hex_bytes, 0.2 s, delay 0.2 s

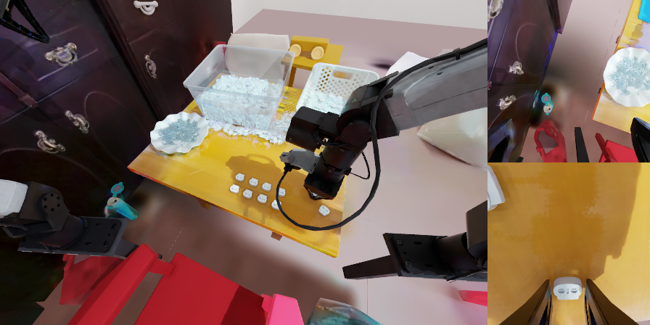R 174 410 205, 2 100 -1, 57 0 82, 30. L -429 113 384, 2 89 45, 100 1 -6, 98. Camera 425, -2 81 59, 100 2 0

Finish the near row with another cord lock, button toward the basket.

8107FD741800800800D34800800800800800800000
